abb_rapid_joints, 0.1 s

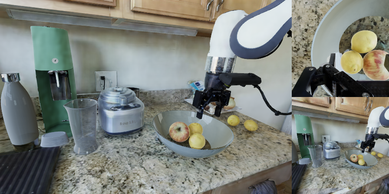R joints 17 2 10 -134 2 137 27, 452 234 141, -1 3 -100, 3 100 3, 82. Camera 97 650 370, 87 -38 -32, -39 -92 5
MoveAbsJ [16.7,1.6,10.1,-134.1,2.3,137.3,26.8], vmax, fine, tool0;
g_MoveTo 82.0;

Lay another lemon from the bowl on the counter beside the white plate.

MoveAbsJ [17.5,2.8,10.5,-133.2,-0.7,137.7,29.7], vmax, fine, tool0;
g_MoveTo 82.1;
